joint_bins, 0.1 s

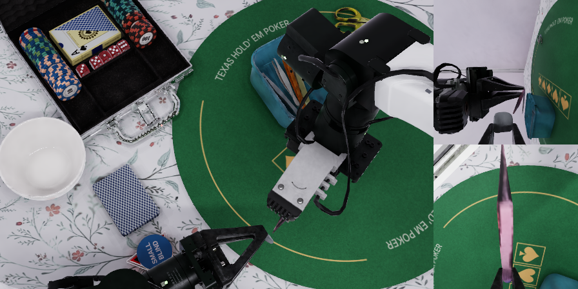R joints 38 111 91 -77 -13 -105, 242 -162 114, -22 10 -97, 61 79 -6, 9. L joints -78 119 44 76 -18 90, 156 -80 138, 50 -87 1, 1 -1 -100, 17. Camera -16 6 879, 36 -5 -93, -1 -100 5

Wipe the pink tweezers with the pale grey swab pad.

136 126 129 128 128 128 13 128 128 128 128 128 128 41
